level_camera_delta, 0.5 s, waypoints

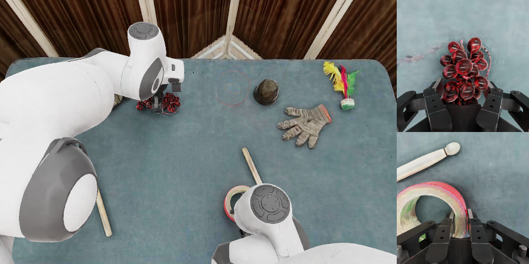R 131 821 71, 1 100 0, -6 1 -100, 16. L -124 825 456, -1 100 -2, 2 -2 -100, 58. Camera 852, 1 92 38, 100 -1 0

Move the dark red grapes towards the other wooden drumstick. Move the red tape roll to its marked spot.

R500474502500499500484 L500474506502501500459
